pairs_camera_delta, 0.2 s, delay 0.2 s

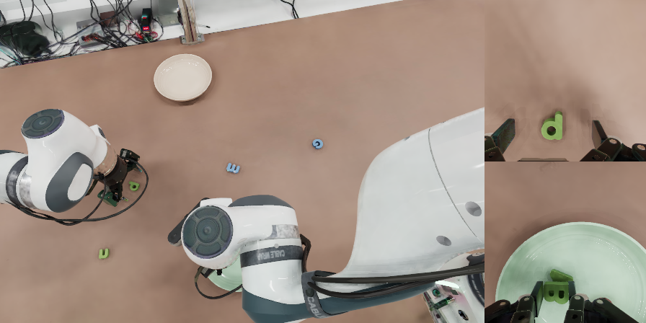R -44 231 667, 0 40 92, 65 -70 30, 30. L -322 68 770, 1 39 92, 28 -89 37, 84. Camera 747, 0 -38 -92

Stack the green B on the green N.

R: position x=-3 y=+0 z=+3 rotation rx=+0.3 ry=+0.5 rz=+0.3 grip=-30 | L: position x=-1 y=+1 z=-4 rotation rx=+0.1 ry=+0.0 rz=+0.0 grip=-1
